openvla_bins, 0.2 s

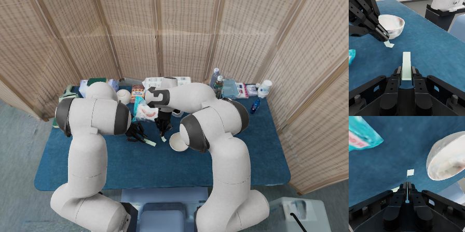R -71 100 1166, -15 89 44, 75 39 -53, 2. L -178 132 1182, 74 59 32, -41 77 -48, 18. Camera 1122, 1 -52 -85

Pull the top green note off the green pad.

129 131 133 128 128 128 0 128 130 133 128 128 128 1
